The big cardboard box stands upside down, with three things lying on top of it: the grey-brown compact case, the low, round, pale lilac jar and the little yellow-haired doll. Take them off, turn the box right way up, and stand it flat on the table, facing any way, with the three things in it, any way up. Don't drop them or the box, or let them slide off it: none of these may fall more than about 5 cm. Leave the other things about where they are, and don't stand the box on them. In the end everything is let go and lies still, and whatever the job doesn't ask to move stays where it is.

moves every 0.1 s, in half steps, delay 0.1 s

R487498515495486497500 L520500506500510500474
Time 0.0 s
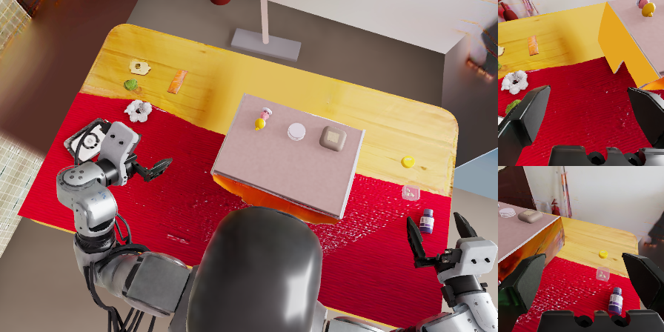C572 R585653274493527596600501507082e557662212 L452658310550561562579498439082e431655253

R476496528492470492500 L540500511500522500474
R468496538489460490500 L555500516500530500485
R464498541488458491500e550462503 L559504515500532500500
R464498541488458491500e552456504 L559504515498532500500
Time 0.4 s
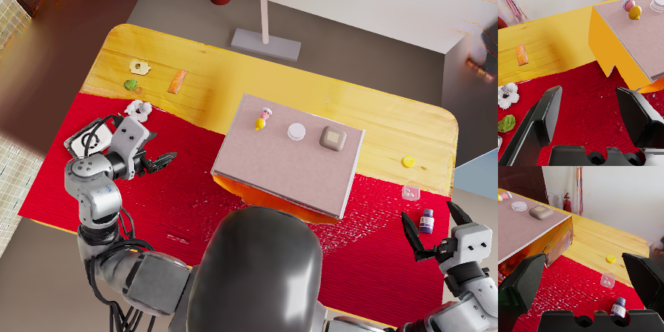C572 R582652279479533592597496523082e562659214 L459658312557560556571498430057e432655257

R458496541488456493500 L559504515499532502500e496482528
R461498542490458494500 L559504515499532502500e496478528
R464496539490460492500 L562504512500534498500
R466500539488460493500e539450534 L563500514500534498500
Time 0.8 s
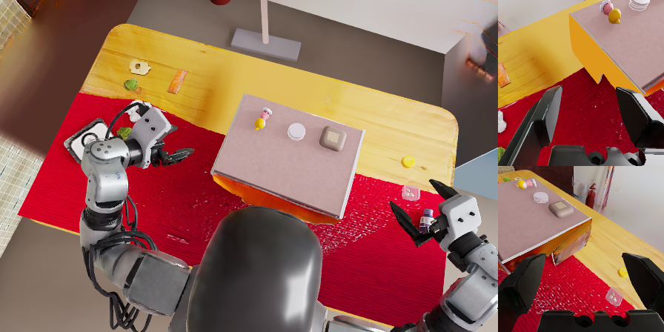C572 R576651286460541582588493547082e571652217 L469659315566561544557498418056e432652262

R467500536488460491500e537446536 L559502515500532500500
R466500539488458493500 L564502518500522500500
R466500539490458494500 L570504519498514500500
R457506553485464489500 L579502521498506500500
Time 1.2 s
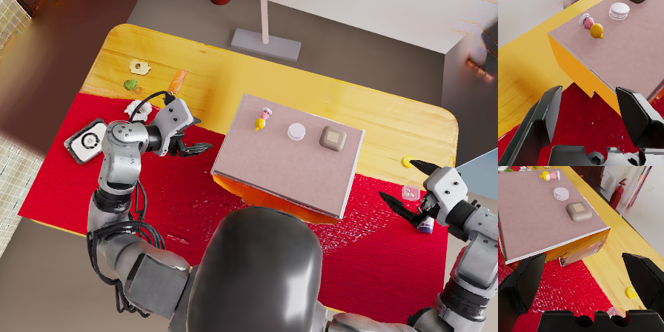C572 R569651294443550566572492569082e576643226 L479658318572560534543499410056e436651269

R450514567479470482500e506446587 L581506522498500500500
R443518579474474477500e493442602 L582508524498496500500
R439532580470476478500 L578508527499492502500
R447534572473480480500 L563506524499492504500
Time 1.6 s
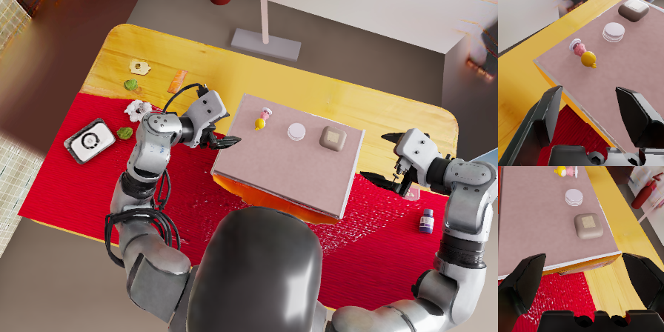C572 R558652306437562546555494583082e576636242 L495659322574560532542497409056e444652277

R463536560475484481500 L554504520499494504500e542494529
R478520544484490485500 L537500518
R485514534489494488500e468464547 L535498510
R496500519496496493500e485470522 L522496505
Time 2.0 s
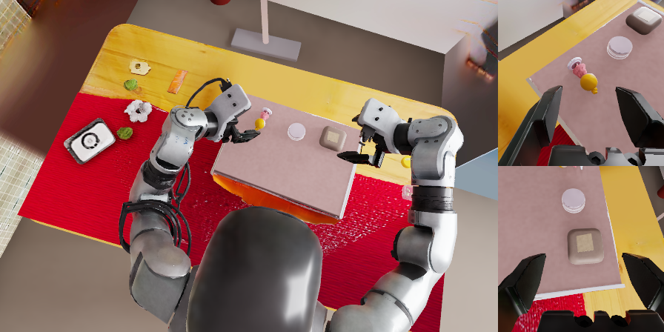C572 R550658316439574530545501589082e569631257 L503660325571562535545498411056e452651282

R497490513 L513492501
R496486507 L506490501
R494480510505500503500 L506488501
R494478510507500503500 L506488501
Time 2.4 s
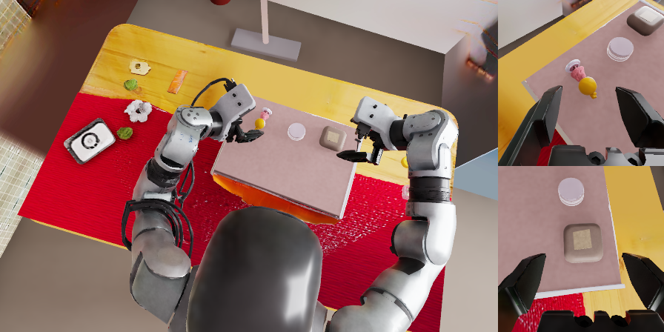C572 R550661317442577527544503590082e567628259 L504661326570563534546497411056e453651283

R494478510507500503500 L506488501
R494478510507500503500 L506488501
R496478509507500503500 L506488501
R496478509507500503500 L506488501
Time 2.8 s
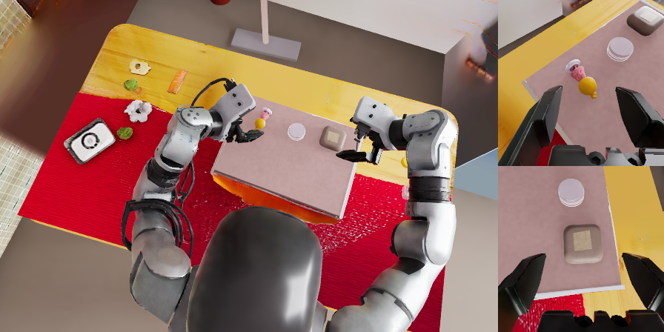C572 R550661317442577527544502590082e567628260 L504661326570563534546497411056e453651283

R496478509505500503500 L506488501
R496478509505500503500 L504492501
R498480509505500503500 L502496500
R494480508507500503500
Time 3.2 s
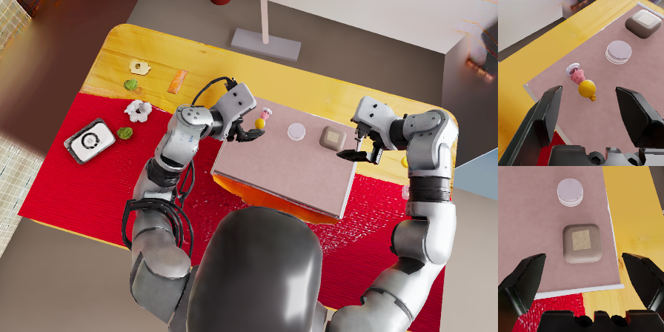C572 R551661317442577527545502589082e567628260 L505660326571562534545498411056e453651283

R494478508507500503500
R494478508507500503500
R496478509507500503500
R496478511507500503500
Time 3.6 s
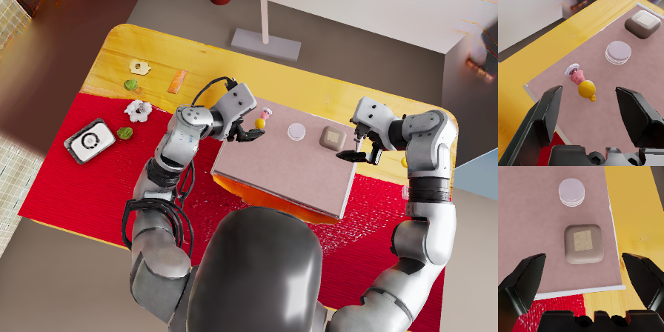C572 R550661317442577527544502590082e567628259 L505660326571562534545498411056e453651283

R487492513507500503500 L510512506
R475508518507500503500 L517528510
R470514519507498503500 L517538512
R474510519 L512536516
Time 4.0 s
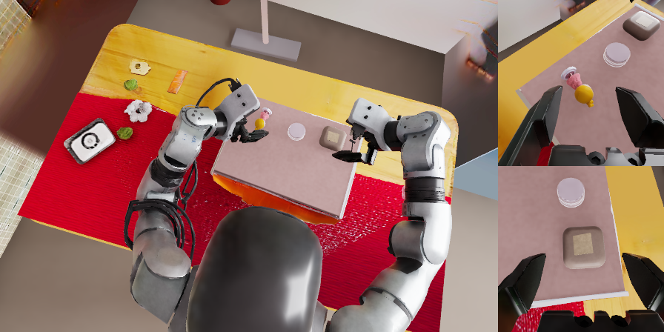C572 R548663317441576527544502590082e567630260 L507662326572561533544497410056e455652283

R481504517 L509526512
R487500515 L507522511
R491492512 L502514508
R494488510e501486504 L499508504
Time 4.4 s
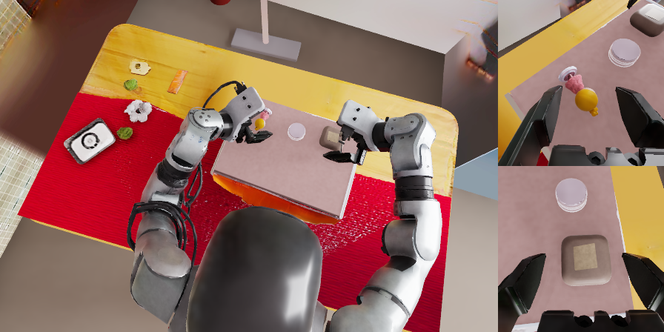C572 R545667319440576527543502590082e565632261 L510666327572561533544497410056e456654282

R496484509e502484501 L497506503
R494482508 L499504502
R494480510 L499504502
R496480511 L499504502
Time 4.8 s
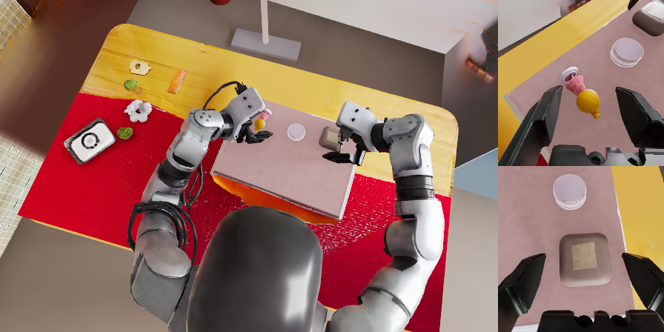C572 R545668319441576527544502590082e565631261 L510667328572561534544497410056e456654282

R496480511 L497504503
R496480511 L497504503
R494480510 L497502503
R494480510 L497504503
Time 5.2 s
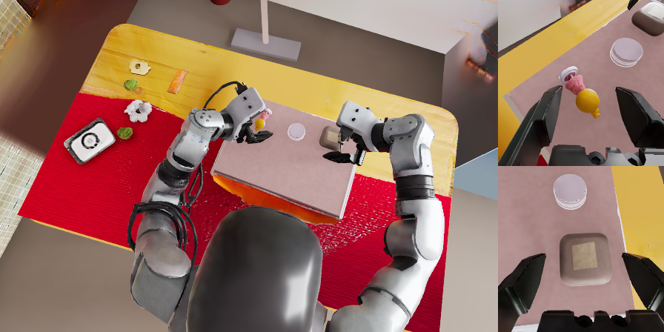C572 R545668319441576527544502590082e565631261 L510667328572561534544497410056e456655282

R496484507 L497504503
R496484507 L497504503
R496484507 L497504503
R496484507 L497504503
R496484507 L499502502
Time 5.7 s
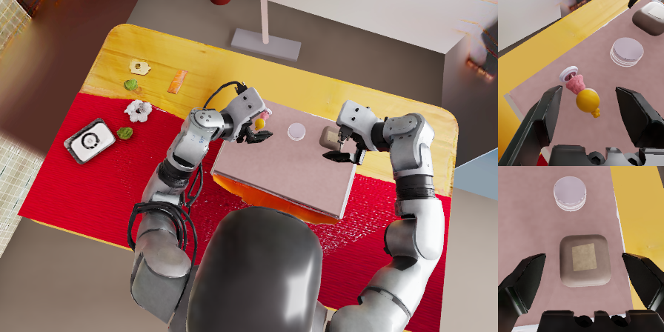C572 R545667319441576527544501590082e565631261 L510667328572561534544498410056e456655282

R496484507
R497484507
R498484509
R497488507
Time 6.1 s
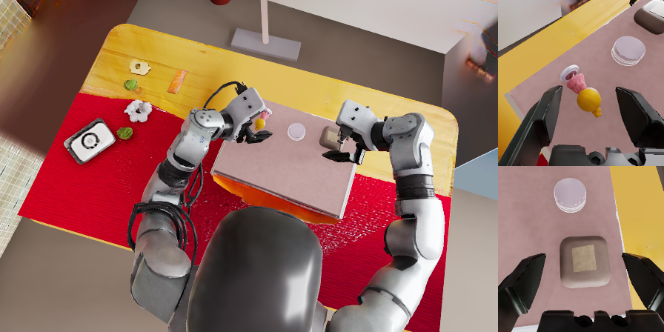C572 R545667319441576527543501590082e565630261 L509667328571561534545498411056e456655282

R497488507
R497488505
R497490505
R497488505
R497490505
R497490505
R497490505
R497490505
R497490505
R499490504
R499490504502500501460 L500500500500498500460
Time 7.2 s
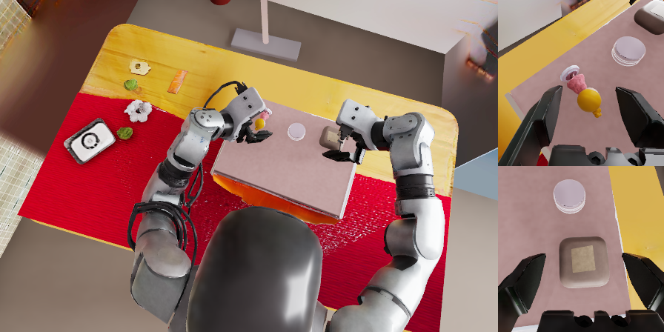C572 R545667319441576528544501590082e565630261 L509667328571562534545498411056e456654282

R499490504502500501460 L500500500500498500460
R499490504502500501460 L500500500502500500460
R499492504502500501460 L500498500502500500476
R499492504502500501460 L500498500502500500478
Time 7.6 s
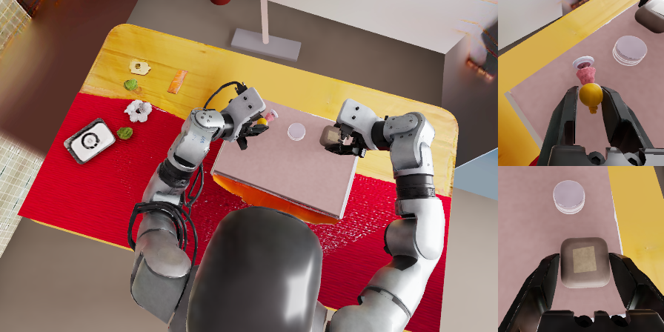C572 R545666319441576528544501590052e565630261 L509667328571562535545498411022e457655282

R499494502500500502460 L500500498500500500478
R497494503 L500500498500500498478
R497494503
R497494503
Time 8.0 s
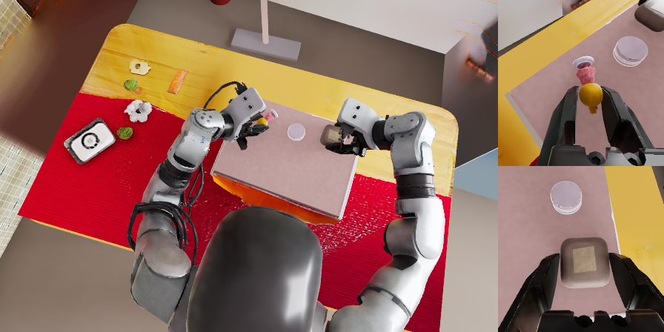C572 R545666320441575528544501590052e565630261 L509667328571562535546498411022e457655282

R499494502
R498494500
R502468500 L495472497
R507442496 L490446494
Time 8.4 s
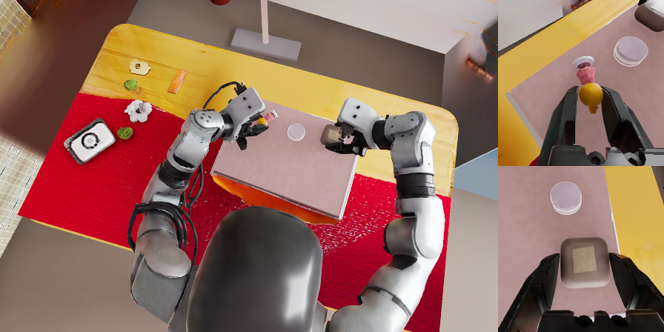C572 R545666320441575528544501590052e565629261 L509667328571561535546498411022e456654282

R509436496 L490440492
R509446494 L491450490
R503468497 L494474491
R502484500 L497490495
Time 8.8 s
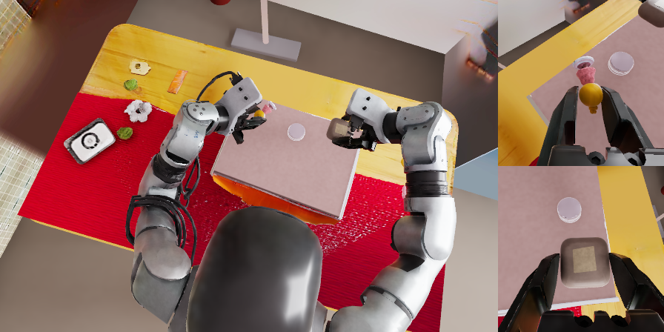C572 R546656319441575528544501590052e566625261 L507657328571561536546500411022e456650285

R500492500
R500494500
R498494500
R498494500
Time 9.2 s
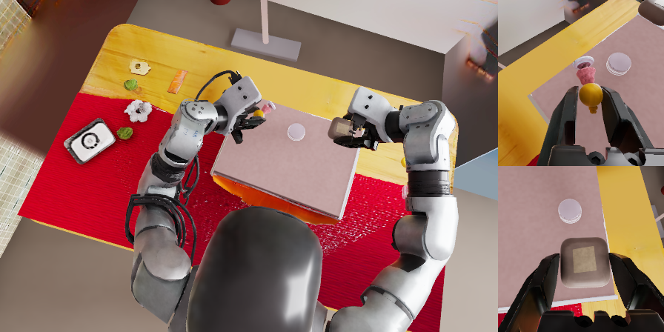C572 R546656319441575528544501590052e566625261 L507657328571561536546499411022e456649285

R500494502
R500494502
R500496502
R500496500
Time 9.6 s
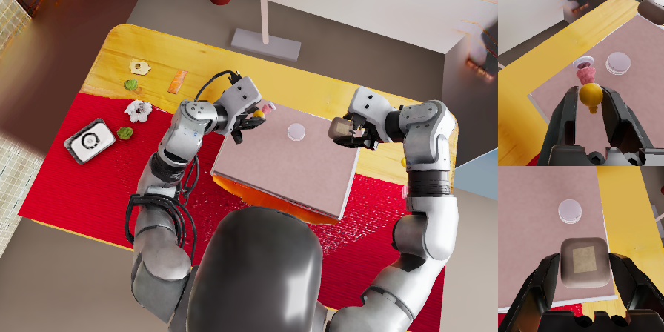C572 R546655319441575528544501590052e566625261 L507657327571561535546498411022e456649285

R500496500
R498496500
R500496502
hold
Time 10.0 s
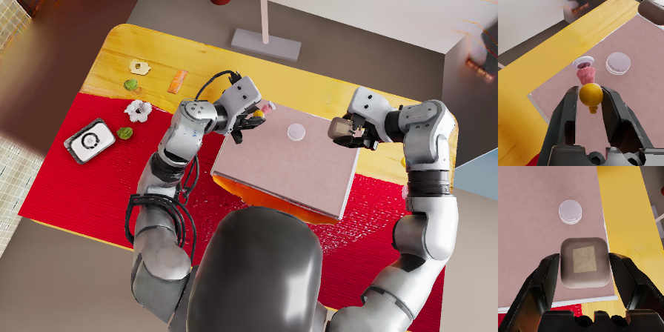C572 R546655319441575528544501590052e566625261 L507657327571561535546498411022e456649285

hold
R500496500
R498496500
R523504482502508500490 L466506485500506500490
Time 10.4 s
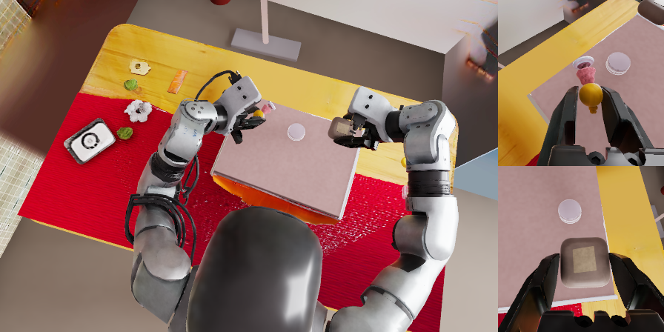C572 R547655319441575528544501590052e567625260 L507657327571561535546498411022e454649285

R549512464502516500490 L432514471500510500490
R565516452502522500490 L408516458504514499490
R558514451502520501490 L413510453505518497490
R555520454504520501490 L414514450507518496490
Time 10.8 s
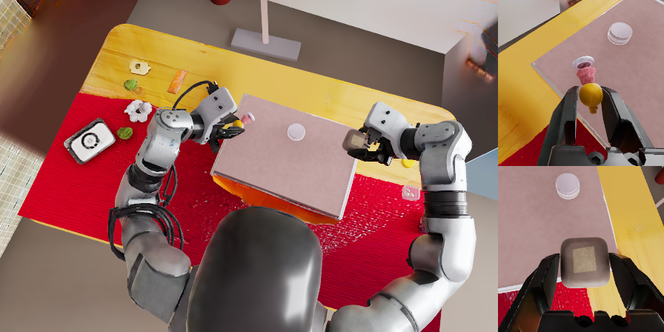C572 R556659312444576533553501585052e573627252 L494661322571563531542497409022e444651278

R559528453504522501490 L414522448505518497490
R556540458504524501490 L415532444507518496490
R555548463506526501490 L417536445509518496490
R547562471506526501490e510516448 L423550442508516498490
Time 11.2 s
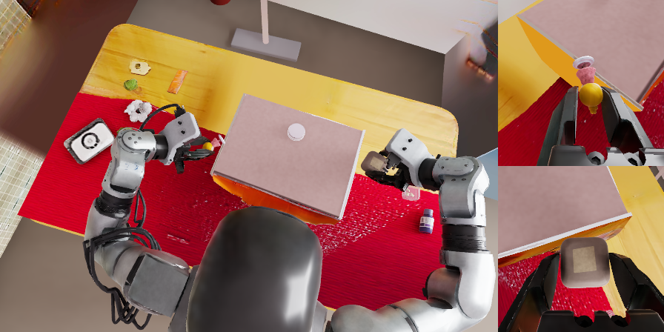C572 R567667303450576541565502576052e578630240 L478668311575562523533495406022e433653262

R542570476506526501490e505520458 L427562441508516500490
R533576482504524501490 L431574440507514503490e485496419
R533588482502526500490 L434580439507514503490e488490431
R524578490502520500490 L449574448504514501490
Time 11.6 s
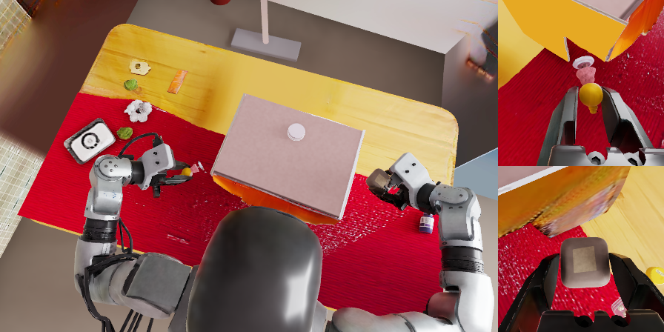C572 R573681298456576549576502565052e579635233 L466680300578561518525497403022e430655247

R521568495501516498490 L468568458503514497490
R516554498501508496490 L481564472500508502490
R511548495499504496490 L489560478e497496497
R509538494 L494546485e492488500
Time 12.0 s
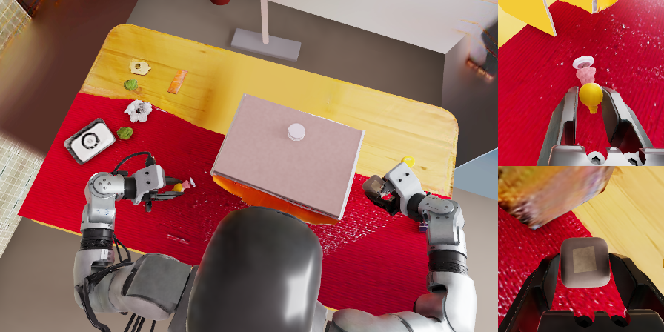C572 R575692298460574554581501559052e577641233 L461691295579559515519500402022e431656243

R509530494 L499536486
R507518494 L502520489
R507508496 L500512490
R505504495 L496508491
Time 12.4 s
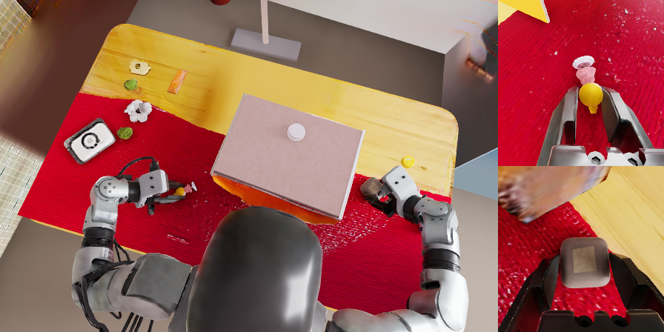C572 R575695298460574554581501558052e576643234 L461695294579560514518500402022e430655243

R505506495 L496506491
R505506495 L496506491
R505506495 L498506490
R503504493 L498506490
